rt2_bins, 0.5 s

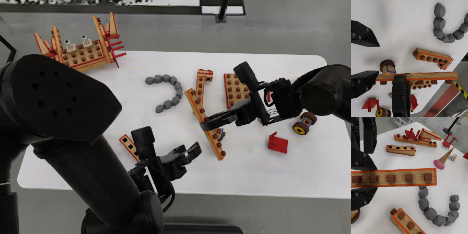R 457 -10 111, -2 70 -72, 65 -54 -54, 31. L 378 42 102, 58 -48 -66, 4 -79 61, 47. Camera 213 86 740, 39 1 -92, 2 -100 0

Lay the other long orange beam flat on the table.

0 111 97 127 104 111 152 255 138 174 130 143 132 129 105
